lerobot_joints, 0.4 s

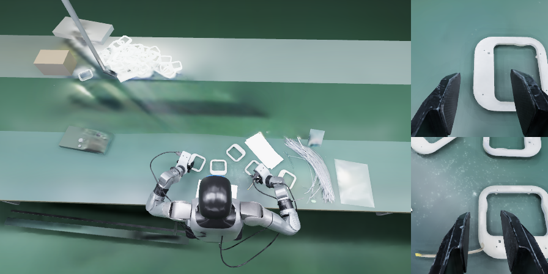R joints 14 -60 -10 -22 35 27 45, 234 -206 46, 51 57 -65, 74 -67 -1, 28. L joints -16 49 0 -34 -69 69 20, 298 140 46, 69 -31 -66, -40 -92 1, 43. Camera -145 32 1188, 46 2 -89, 2 -100 -1
{"right_j1.pos": 14.0, "right_j2.pos": -60.0, "right_j3.pos": -9.6, "right_j4.pos": -21.7, "right_j5.pos": 35.1, "right_j6.pos": 27.3, "right_j7.pos": 44.7, "right_grip.pos": 34, "left_j1.pos": -15.7, "left_j2.pos": 48.7, "left_j3.pos": 0.1, "left_j4.pos": -34.3, "left_j5.pos": -69.2, "left_j6.pos": 69.4, "left_j7.pos": 19.6, "left_grip.pos": 52}

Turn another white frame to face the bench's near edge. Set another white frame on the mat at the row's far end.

{"right_j1.pos": 9.0, "right_j2.pos": -57.8, "right_j3.pos": -3.6, "right_j4.pos": -20.9, "right_j5.pos": 33.6, "right_j6.pos": 28.7, "right_j7.pos": 41.0, "right_grip.pos": 34, "left_j1.pos": -18.8, "left_j2.pos": 46.7, "left_j3.pos": -6.2, "left_j4.pos": -28.9, "left_j5.pos": -61.9, "left_j6.pos": 65.3, "left_j7.pos": 16.2, "left_grip.pos": 51}
